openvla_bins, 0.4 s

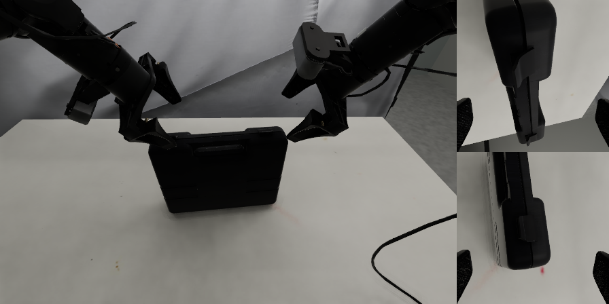R 113 -71 394, -53 43 73, 5 -84 53, 96. L -103 -59 392, 46 47 75, -4 -84 55, 98. Camera 489, -2 -74 -67

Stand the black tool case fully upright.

128 128 128 128 128 127 245 128 128 128 128 128 128 253
